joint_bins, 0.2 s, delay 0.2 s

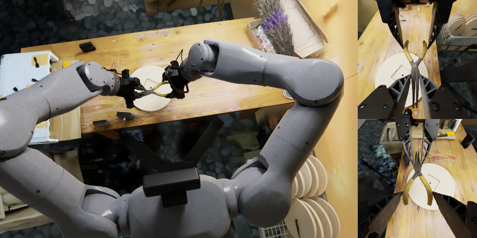R joints 24 -53 -44 -100 74 15 35, 392 -10 418, -2 57 -82, 100 2 0, 63. L joints 139 63 -108 -104 -87 -6 -33, 389 74 412, 2 -57 -82, -100 -4 0, 18. Camera 97 -17 1287, 19 -3 -98, -15 -99 0

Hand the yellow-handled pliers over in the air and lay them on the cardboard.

144 150 124 110 135 143 119 255 127 125 131 127 131 126 127 0
